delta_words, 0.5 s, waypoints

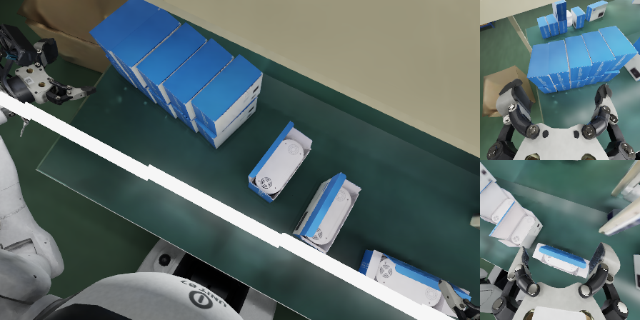R 444 610 -105, 4 58 81, 100 4 -8, 120. L -360 610 345, 67 36 65, 67 8 -74, 120. Camera 918, 0 98 21, 100 0 0

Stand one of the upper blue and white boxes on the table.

L left 31 down 105 away 118 tipnear 3 cw 1 tipleft 12
